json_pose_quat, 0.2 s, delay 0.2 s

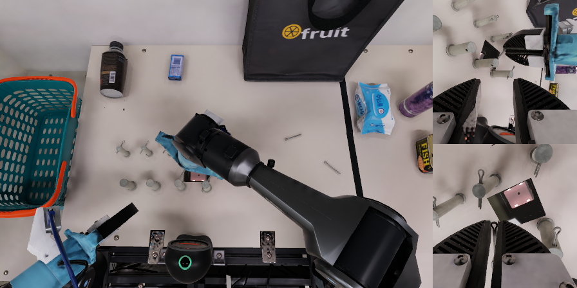R 244 51 74, 7 18 -98, -47 -86 -19, 7. L 122 162 155, 64 -55 -54, 20 -56 81, 32. Camera 107 -24 691, 29 1 -96, 1 -100 -1
{"right": {"position": [0.244, 0.051, 0.074], "rotation": [0.096, -0.965, 0.244, -0.011], "gripper": 0.007}, "left": {"position": [0.122, 0.162, 0.155], "rotation": [0.403, 0.842, 0.245, 0.263], "gripper": 0.032}}

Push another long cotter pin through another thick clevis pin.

{"right": {"position": [0.242, 0.050, 0.072], "rotation": [0.092, -0.965, 0.245, -0.009], "gripper": 0.003}, "left": {"position": [0.122, 0.161, 0.155], "rotation": [0.403, 0.841, 0.246, 0.264], "gripper": 0.033}}
